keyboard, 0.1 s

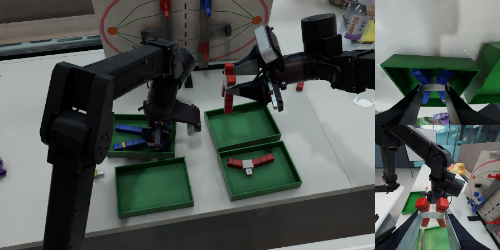R 84 516 506, -98 20 -7, -8 -4 100, 41. L -86 695 504, -21 98 -1, 4 -1 -100, 41. Camera 715, 0 79 61, 100 0 0

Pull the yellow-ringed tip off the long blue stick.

R> x41 L> a5 r18 q1 x41
